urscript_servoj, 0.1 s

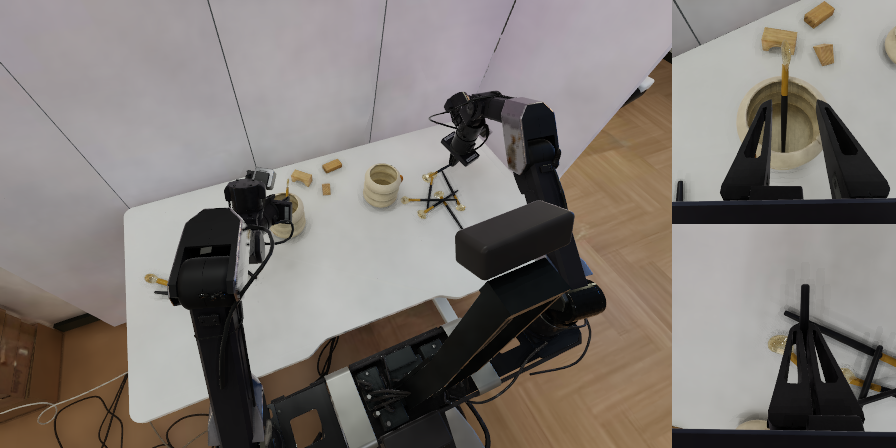R joints -7 154 -126 52 -6 69, 494 -413 58, 16 -13 -98, -96 -23 -13, 5. L joints -17 126 -55 -41 -15 5, 476 135 157, 72 -50 -49, -55 -83 4, 34. Camera -44 193 802, 51 -21 -83, -37 -93 0
servoj([-0.1262, 2.6807, -2.1918, 0.9142, -0.0970, 1.2107]) # right
rq_move(241) # right
servoj([-0.3044, 2.1971, -0.9635, -0.7119, -0.2675, 0.0948]) # left
rq_move(165) # left

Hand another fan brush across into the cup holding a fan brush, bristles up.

servoj([-0.0880, 2.6236, -2.1218, 0.9447, -0.0288, 1.3406]) # right
rq_move(255) # right
servoj([-0.3514, 2.1840, -0.9217, -0.7648, -0.2809, 0.0064]) # left
rq_move(161) # left
